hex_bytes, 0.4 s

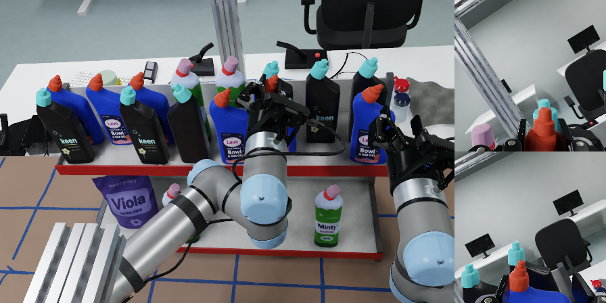R 248 619 602, 11 0 99, 90 43 -10, 62. L 11 606 716, 11 1 99, 85 52 -10, 32. Camera 1196, -10 74 66, 99 13 0

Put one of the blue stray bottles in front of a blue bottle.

8008008008008008004C88027FC79D800800800FFE
